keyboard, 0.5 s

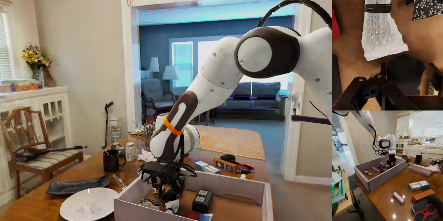R 6 514 811, 1 100 0, -93 0 38, 62. Camera 539, 0 19 98, 100 1 0

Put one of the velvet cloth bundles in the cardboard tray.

> r11 s1 x1
